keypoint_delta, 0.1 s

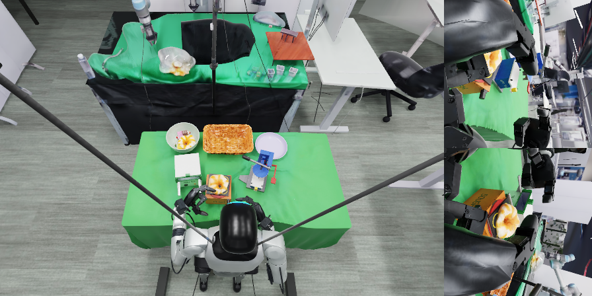R 83 1063 318, -99 -1 -11, -9 -42 90, 98, tips -7 31 125, -7 142 125, -40 49 63. L -44 1050 359, 93 -7 -37, -31 41 -86, 95, tips -18 -31 122, -22 -141 121, -51 -47 58. Camera 1265, 1 85 53, 100 -1 0

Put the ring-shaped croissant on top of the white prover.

L500494504499516501504513497
